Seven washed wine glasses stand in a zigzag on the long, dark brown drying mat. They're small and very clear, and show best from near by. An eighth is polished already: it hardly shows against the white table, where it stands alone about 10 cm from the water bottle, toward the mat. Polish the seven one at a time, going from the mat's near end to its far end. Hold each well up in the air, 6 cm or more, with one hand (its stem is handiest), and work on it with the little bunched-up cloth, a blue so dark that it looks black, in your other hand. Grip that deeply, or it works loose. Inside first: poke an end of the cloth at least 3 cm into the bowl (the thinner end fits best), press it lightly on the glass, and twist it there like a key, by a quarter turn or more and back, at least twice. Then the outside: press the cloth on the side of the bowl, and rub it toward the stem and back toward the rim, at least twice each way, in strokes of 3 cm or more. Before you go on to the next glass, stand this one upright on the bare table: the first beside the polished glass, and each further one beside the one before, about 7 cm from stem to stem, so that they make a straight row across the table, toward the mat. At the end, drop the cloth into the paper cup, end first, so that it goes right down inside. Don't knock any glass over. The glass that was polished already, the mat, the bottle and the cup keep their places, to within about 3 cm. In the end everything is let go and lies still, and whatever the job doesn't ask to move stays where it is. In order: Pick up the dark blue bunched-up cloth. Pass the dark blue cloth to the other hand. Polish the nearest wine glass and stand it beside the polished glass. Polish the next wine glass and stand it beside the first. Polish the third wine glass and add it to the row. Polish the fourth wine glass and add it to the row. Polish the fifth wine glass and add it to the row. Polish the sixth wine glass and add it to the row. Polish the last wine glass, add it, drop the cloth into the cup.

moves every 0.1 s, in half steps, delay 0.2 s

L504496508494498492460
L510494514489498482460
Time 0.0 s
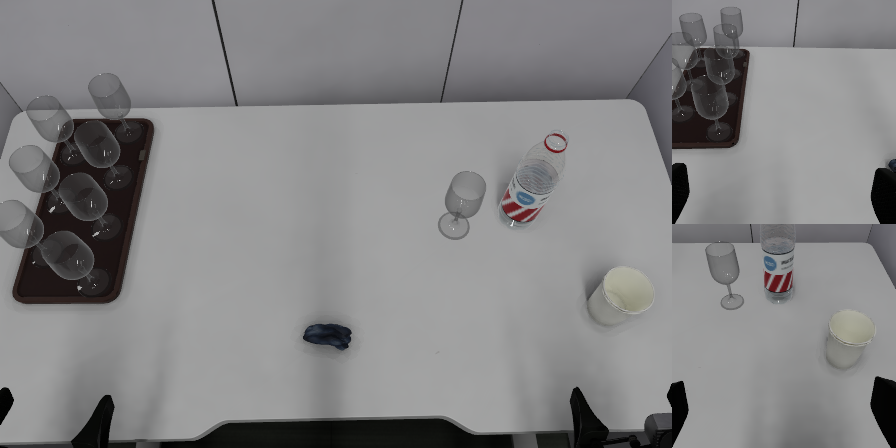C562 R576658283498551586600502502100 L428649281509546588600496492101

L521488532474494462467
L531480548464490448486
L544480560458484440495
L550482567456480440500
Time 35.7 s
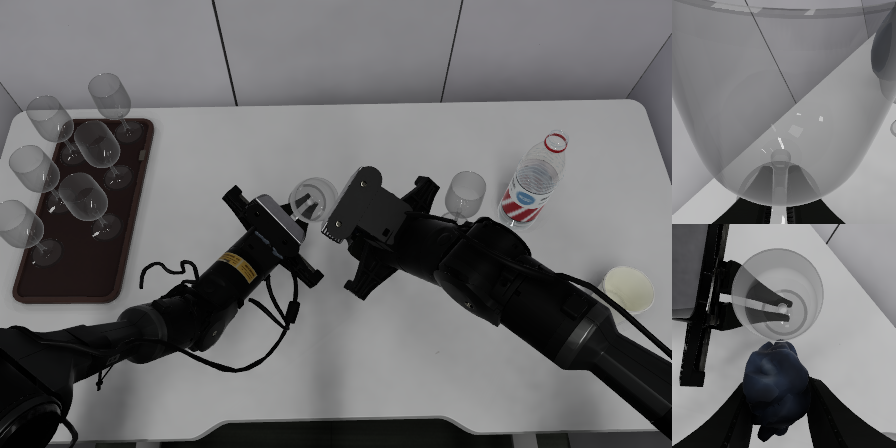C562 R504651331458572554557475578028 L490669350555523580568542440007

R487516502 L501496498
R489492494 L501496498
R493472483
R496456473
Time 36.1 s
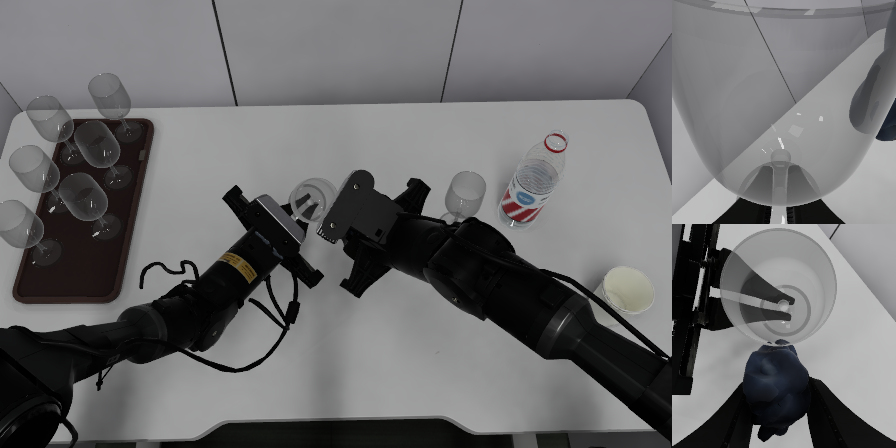C562 R503654333458573554556474579028 L490669350556523580568542440007

R500444468
R499436464
R496444465 L497504501
R495456471 L497504501
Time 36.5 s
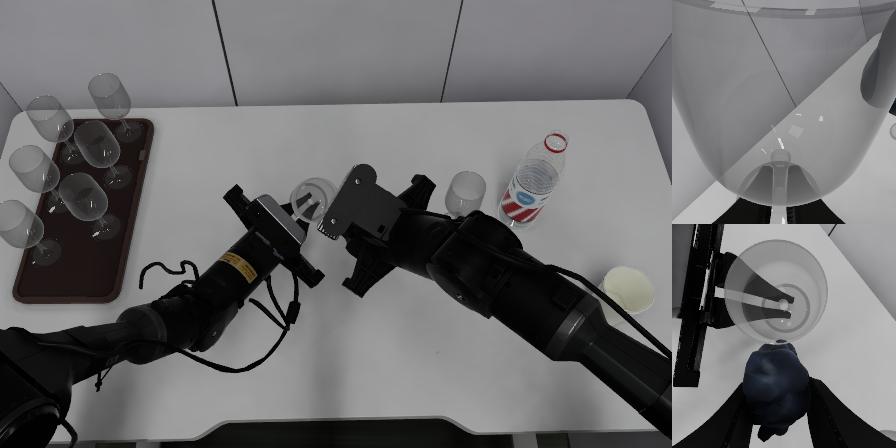C562 R504647330459574553556474579028 L490668350556522580568543440007

R494490486 L497504501
R494520498 L497504501
R491542508 L497504501
R491556514
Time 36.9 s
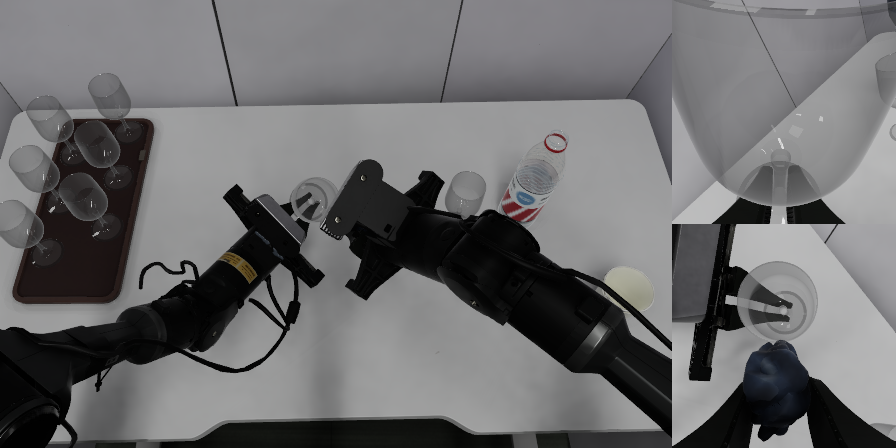C562 R505643328459573554556474578028 L490668350556522580568542440007

R488560519
R487564521
R486556517
R488546511
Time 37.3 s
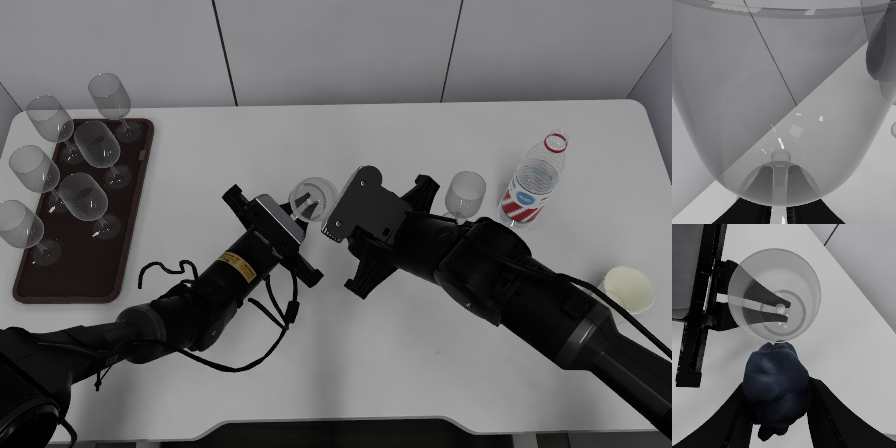C562 R504650331458572555557474578028 L490668350556523580568543440007

R487518500
R486496491
R490476480
R496464473
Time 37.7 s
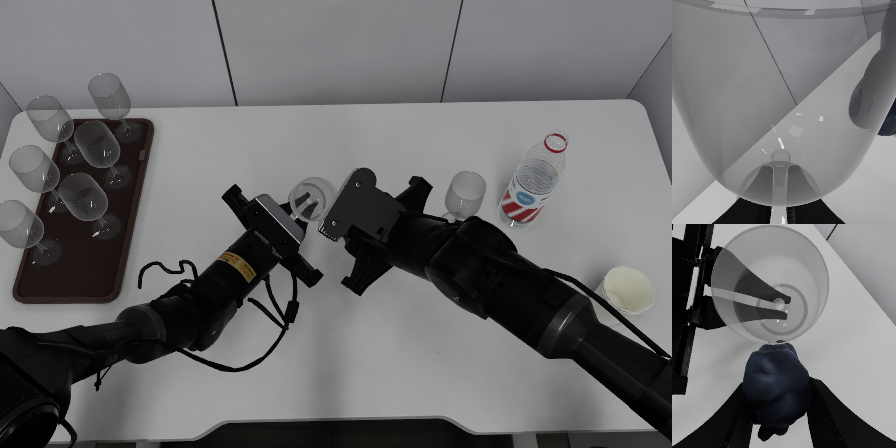C562 R504653333458573555556474578028 L490668350556523580568543441007

R496456467
R496450465
R496456467
R497466472
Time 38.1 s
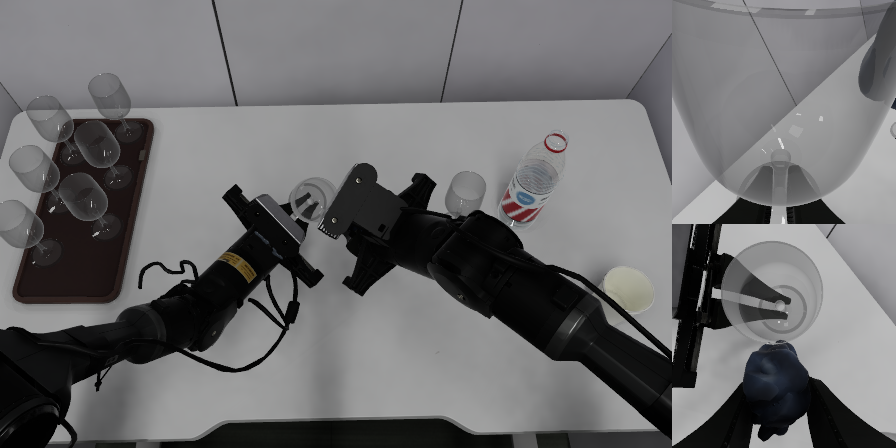C562 R504648330459574554556474579028 L490668350556522580568542440007

R494478479
R492488485
R492494487
R491496489
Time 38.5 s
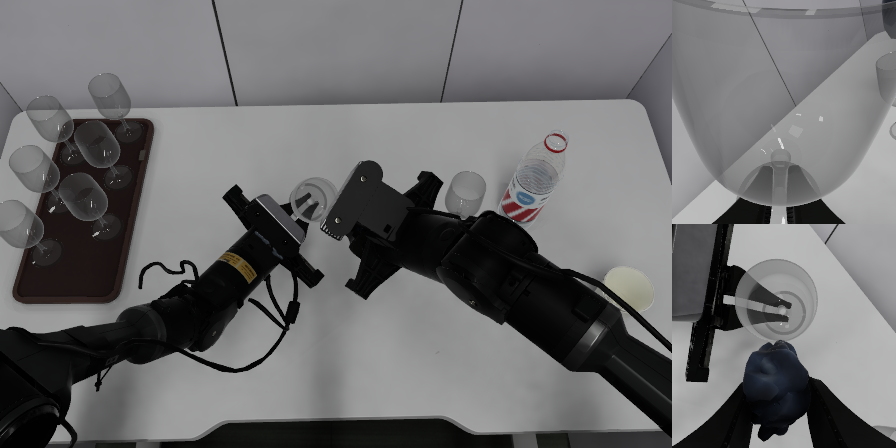C562 R505644328459573554556474578028 L490668350556522580568542440007

R493496489
R493496489
R494498492
R496500494
hold
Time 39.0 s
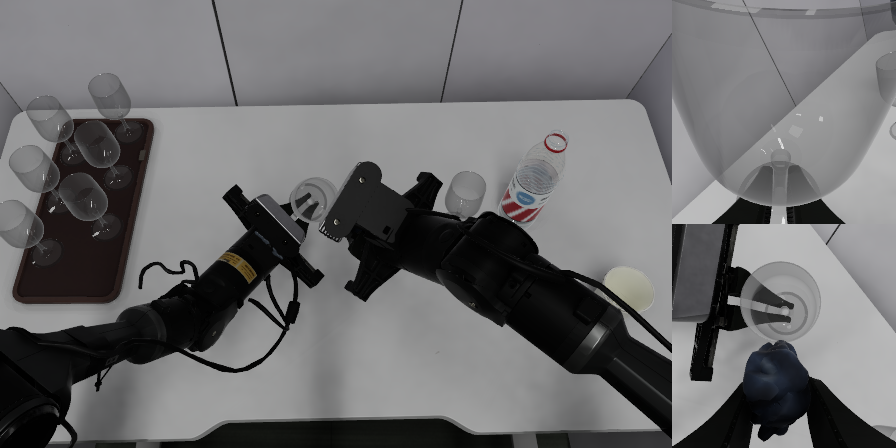C562 R504643327459574553556474579028 L490668350556522580568542440007

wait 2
R505496491 L491496508
R514494483 L483492513
R534474465 L519516531481500494494
R558460451 L559540546463498486494
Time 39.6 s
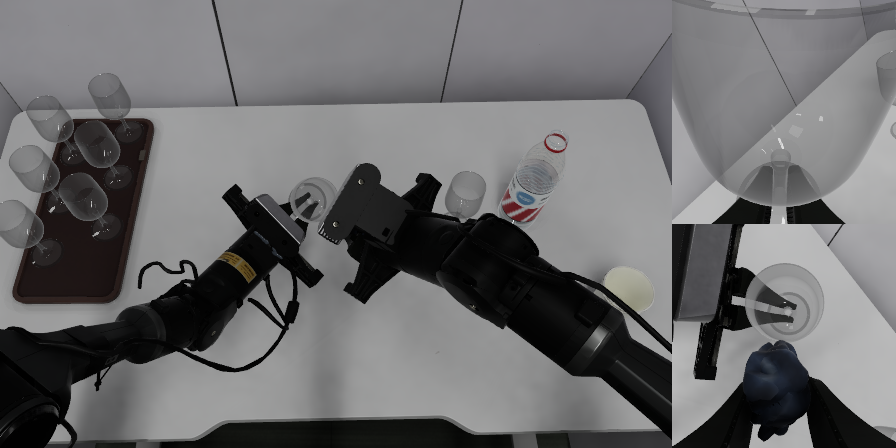C562 R504642326457573554555474579028 L489668350556523580567544440007

R573460444496502494490 L592560553448494479494
R577466443493502489490 L608570550442492479494
R562482457493502489490 L610574542444490480494
R547492471493502489490 L605572540445488480494
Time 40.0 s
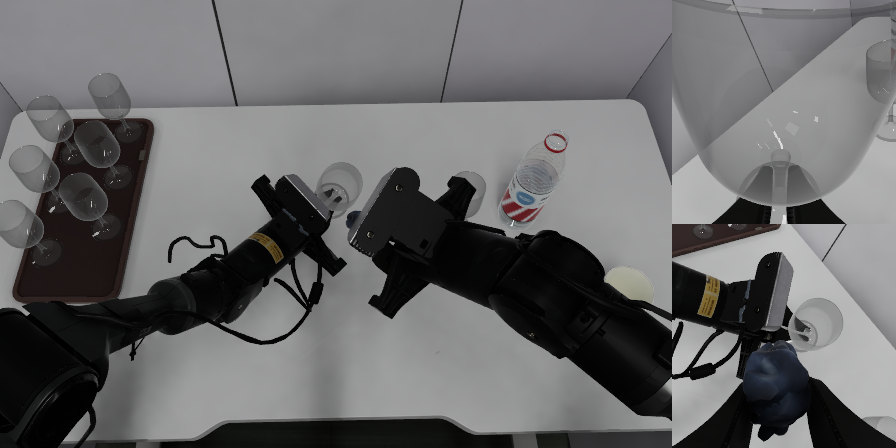C562 R512630318454570555556475579028 L503679357558538572568526431007

R532506485495502490490 L589574537457490484494
R523516495495502490490 L574576537468490488494
R517520499495502490490 L553570532482492490494
R515520500495502490490 L539560529492494493494
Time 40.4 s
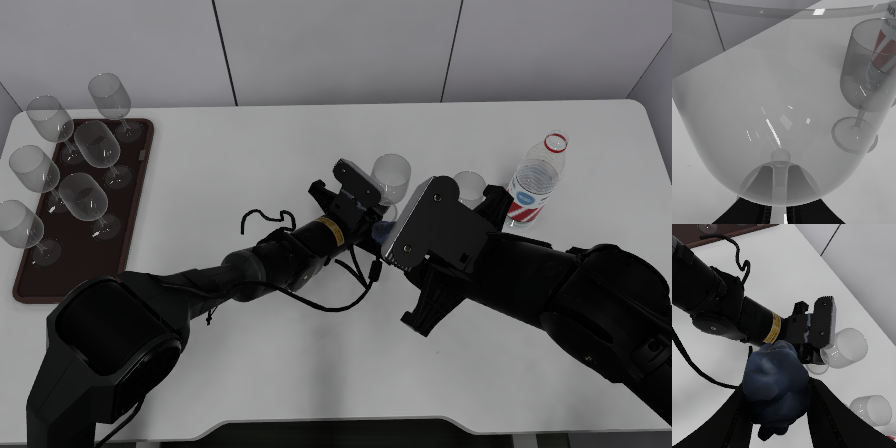C562 R516627314454570555556475579028 L519694363558552563571504430007

R515520500494502492490 L524536524496494492494
R514520502494502492490 L515512524499494491494
R510518501496502492490 L508490520501494490494
R508514502497502495490 L507476519502494488494
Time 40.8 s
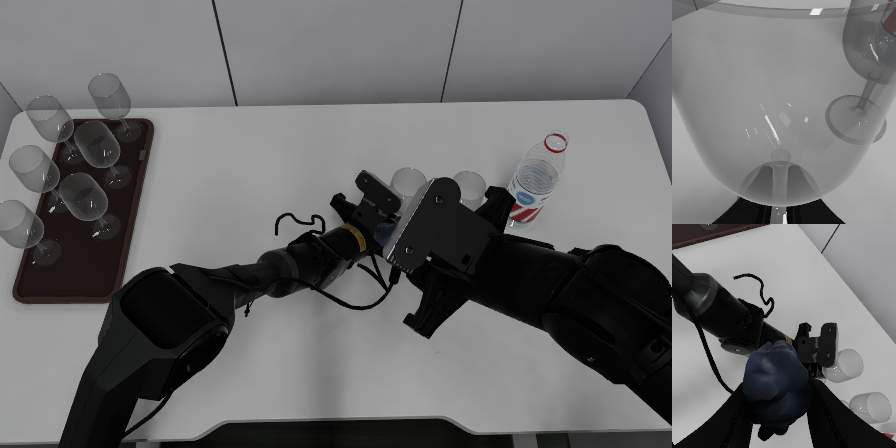C562 R516627313455571554555475579028 L524707364557556560571502430007

R506512502 L503472516501494490494
R503510503 L503472516501494490494
R503506503 L501472515503494490494
R501502503 L501474515503494490494
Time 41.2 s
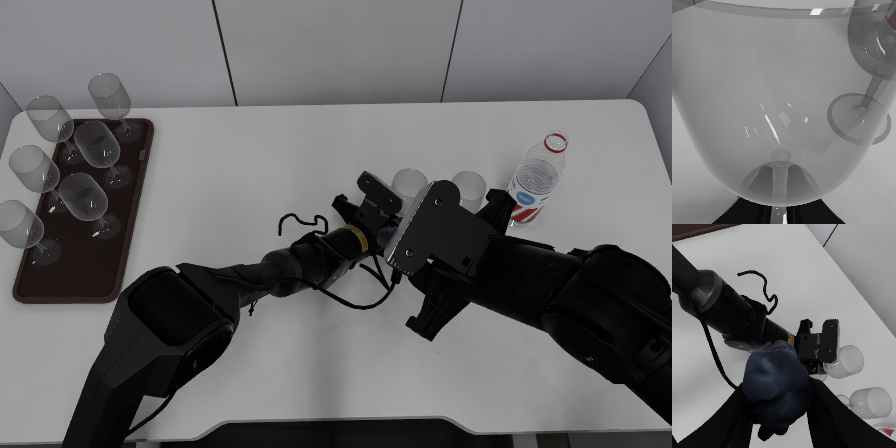C562 R517628313456573553555475580028 L525707365557556560572501430007

L500478513502494492494
L501480511502496494494
L499486508
L499488504
